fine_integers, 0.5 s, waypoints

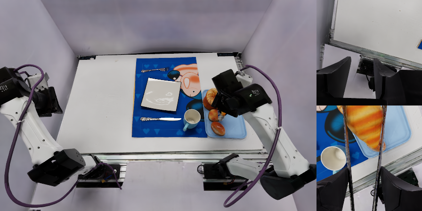R 222 -263 263, 49 -28 -82, -49 -87 0, 51. L 198 435 287, 40 11 -91, 27 -96 1, 39. Camera -110 -1 898, 48 2 -88, 0 -100 -2
22162,-26330,26321,27718,-7189,8586,5142,19826,43529,28738,-29929,-4081,-6506,3872

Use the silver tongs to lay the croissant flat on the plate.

29325,-14871,26272,29637,643,9116,4084,19825,43531,28743,-29928,-4072,-6508,3962
